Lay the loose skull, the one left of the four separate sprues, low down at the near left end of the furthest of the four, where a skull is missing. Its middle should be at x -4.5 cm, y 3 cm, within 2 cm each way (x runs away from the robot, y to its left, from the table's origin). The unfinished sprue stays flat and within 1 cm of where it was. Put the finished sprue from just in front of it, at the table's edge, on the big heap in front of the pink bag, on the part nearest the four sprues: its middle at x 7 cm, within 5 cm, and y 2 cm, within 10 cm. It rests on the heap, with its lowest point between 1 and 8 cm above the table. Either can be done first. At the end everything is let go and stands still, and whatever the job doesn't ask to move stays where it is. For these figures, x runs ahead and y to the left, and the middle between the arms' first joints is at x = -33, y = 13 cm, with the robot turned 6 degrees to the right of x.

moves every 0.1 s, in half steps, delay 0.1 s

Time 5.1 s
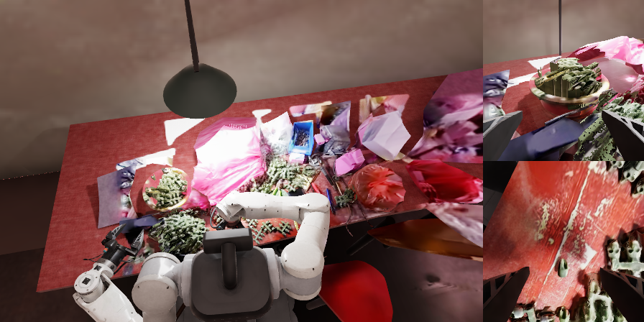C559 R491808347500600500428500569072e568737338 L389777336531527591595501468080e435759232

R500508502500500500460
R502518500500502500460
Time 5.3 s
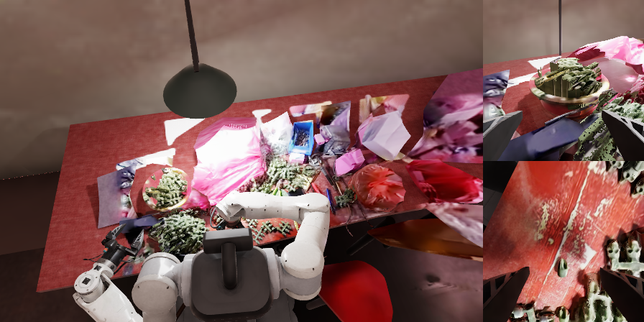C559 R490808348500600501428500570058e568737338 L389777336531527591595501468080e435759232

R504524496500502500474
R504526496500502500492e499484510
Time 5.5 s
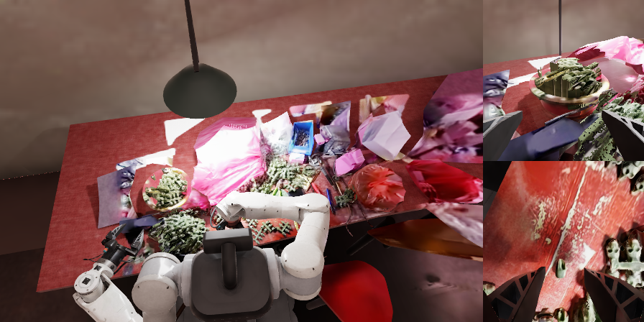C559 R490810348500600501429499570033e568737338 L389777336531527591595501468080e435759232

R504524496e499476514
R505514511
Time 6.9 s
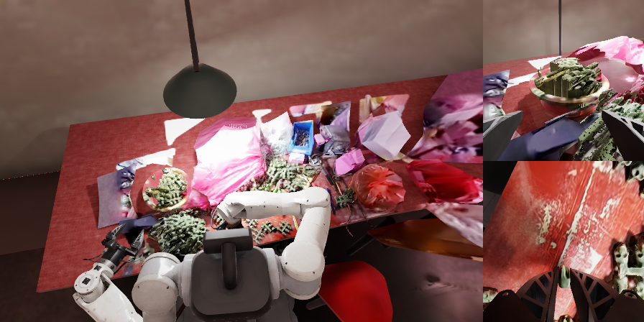C559 R491809347499600500429500570011e568730342 L389777336531527591595501468080e435759232

R508492503
R504496502e499488506
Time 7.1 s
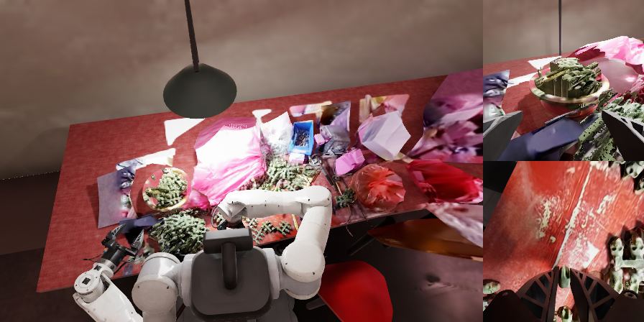C559 R492808347500600500429500570011e569729342 L389777336531527591595501468080e435759232

Re497490506
R501498506
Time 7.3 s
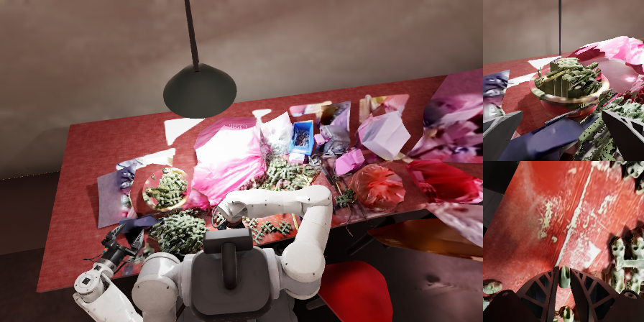C559 R492808347500600500429500570011e569728342 L389777336531527591595501468080e435759232

hold
hold
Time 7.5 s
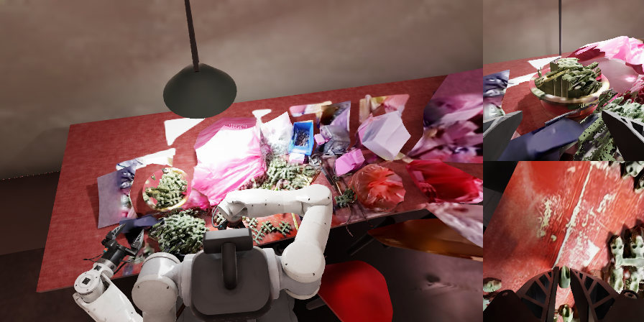C559 R492808347500600500429500570011e569728342 L389777336531527591595501468080e435759232

R520500506
R537500510
R553502511
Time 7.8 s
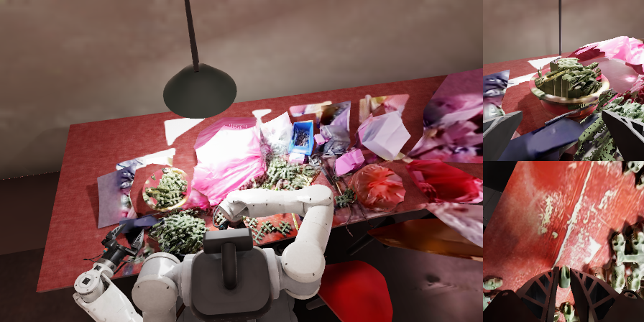C559 R495808348500600500429500570011e572727341 L389777336531527591595501468080e435759232

R559504512
R541518508e529484491
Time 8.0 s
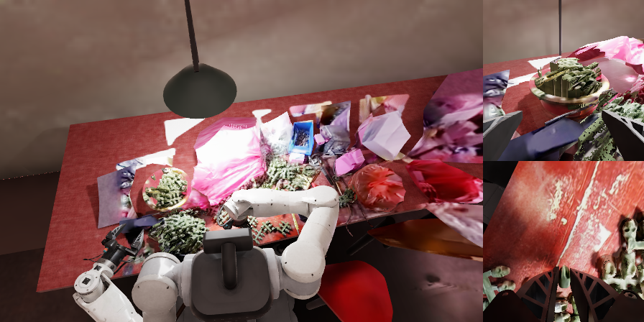C559 R501809349499600500429500570011e576726340 L389777336531527591595501468080e435759232

R521532506e508494499
R508526505
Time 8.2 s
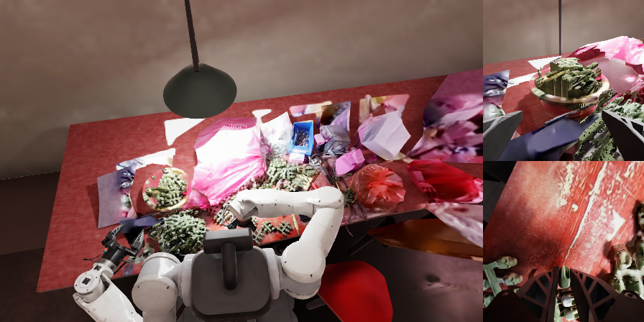C559 R503812350500600500429500571011e578725339 L389777336531527591595501468080e435759232

R502518500
R500512496500498500511
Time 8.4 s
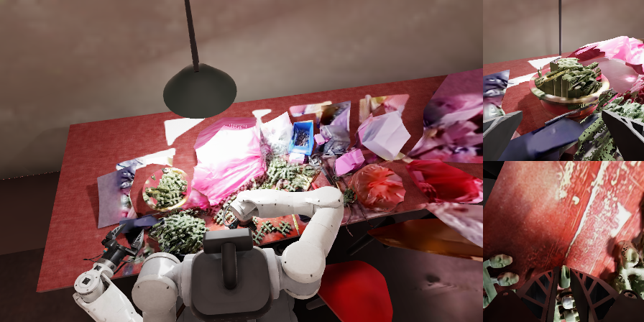C559 R503813350500600500430500571011e578725339 L389777336531527591595501468080e435759232

R500506498500498500511
R498502498500498500507
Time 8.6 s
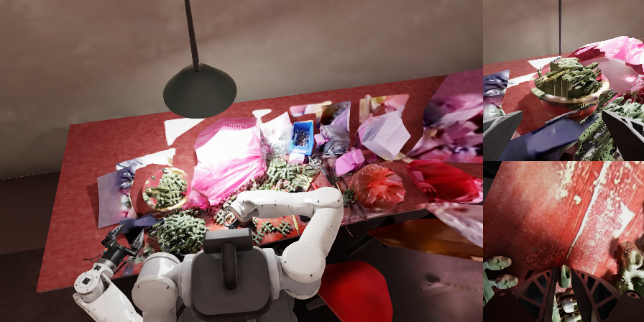C559 R503814350500600501429499571020e578726339 L389777336531527591595501468080e435759232

hold
hold
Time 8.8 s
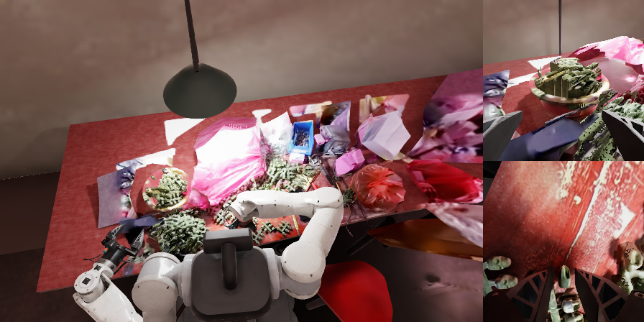C559 R503814350500600501429499571020e578726339 L389777336531527591595501468080e435759232

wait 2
R502484496
R503466494
R526458477500490500533
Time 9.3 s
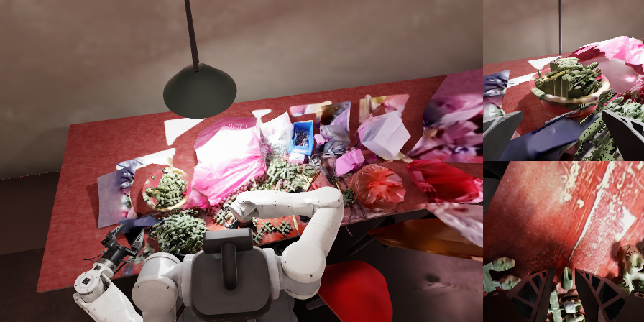C559 R503811349500600500428500570020e579724339 L389777336531527591595501468080e435759232

R551462455502480500533
R559484448500480498533
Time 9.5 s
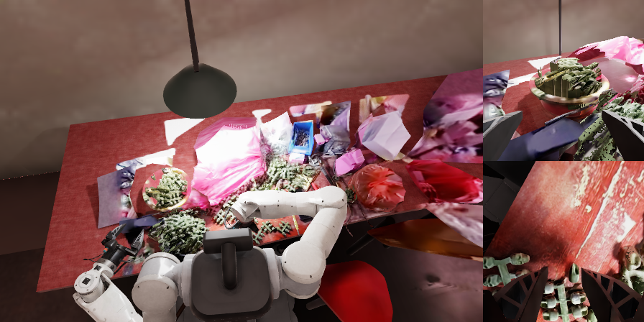C559 R507808344500600500423499564050e583722337 L389777336531527591595501468080e435759232

R557500453500482498517
R542506466500488500513
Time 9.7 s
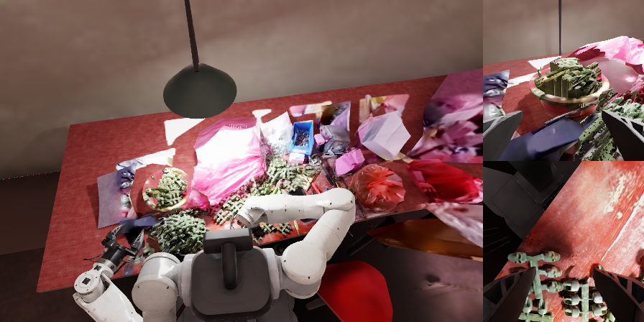C559 R513808339500600500419500558065e588720334 L389777336531527591595501468080e435759232

R528504479500494500507
R513500491
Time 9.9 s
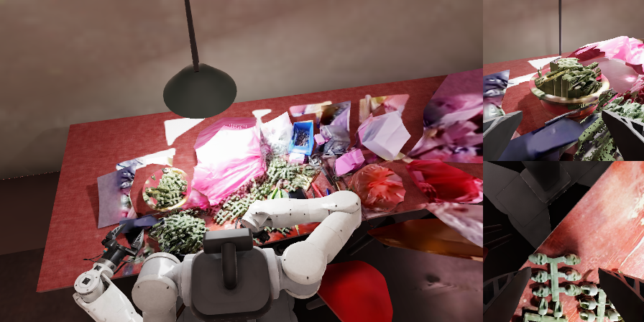C559 R516808336500600500417500556071e590719332 L389777336531527591595501468080e435759232

R504500496
hold
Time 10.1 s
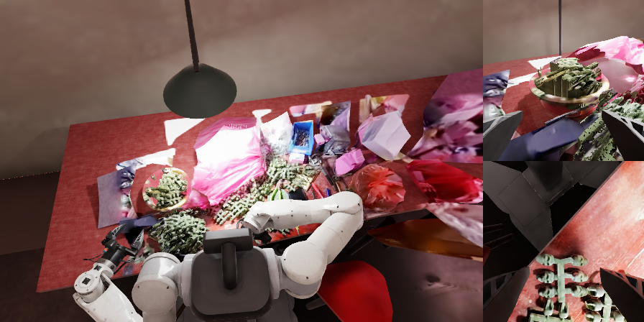C559 R516808336500600500417500556072e591719331 L389777336531527591595501468080e435759232

hold
R502508500
R502518496
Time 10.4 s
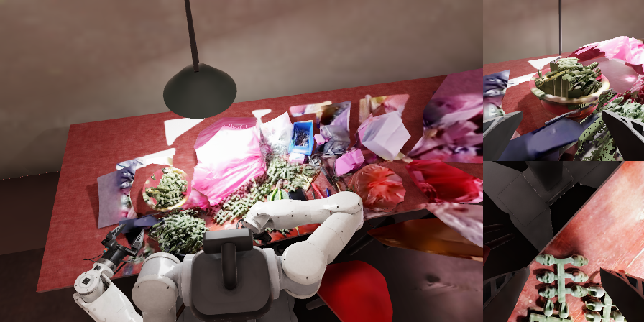C559 R516809336500600501417500556072e591720331 L389777336531527591595501468080e435759232

R505526494
R502528496
